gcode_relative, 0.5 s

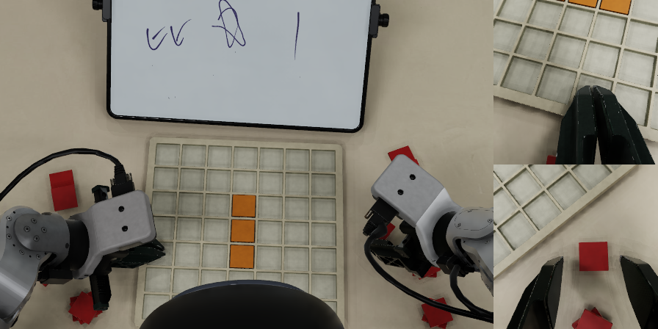R 272 -171 20, 37 43 -82, 75 -67 -1, 47. L 259 79 14, 13 -70 -70, -98 -18 0, 3. Camera -4 7 864, 39 -3 -92, -4 -100 2

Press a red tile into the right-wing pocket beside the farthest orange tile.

T1 G91 G1 X2.4 Y-0.3 Z-9.6 A0.1 B0.0 C0.1 S39.3
T2 G91 G1 X0.0 Y0.0 Z0.0 A0.0 B0.0 C0.0 S2.3
